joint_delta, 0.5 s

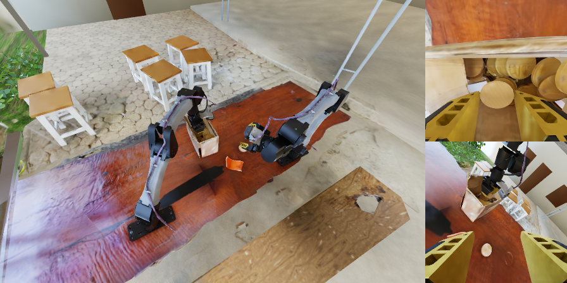R joints 103 78 61 -53 69 31, 93 -112 233, 89 33 -33, 46 -68 57, 69. L joints -47 140 143 -82 2 46, 342 25 119, 9 -16 -98, -99 5 -10, 50. Camera -278 237 806, 56 -27 -79, -44 -90 0

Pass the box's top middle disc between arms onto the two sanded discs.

R500500500500500500499 L499484500495496500498
